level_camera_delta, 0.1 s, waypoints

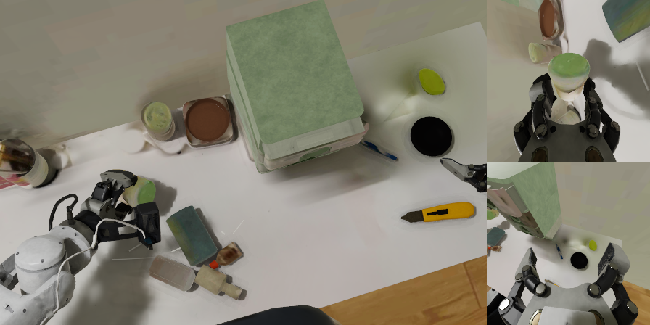R 369 978 279, -60 30 74, 78 1 63, 120. L -219 1123 214, 36 66 65, 1 70 -72, 56. Camera 1213, 0 97 23, 100 0 0

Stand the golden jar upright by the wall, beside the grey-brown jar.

L490497530500474465460
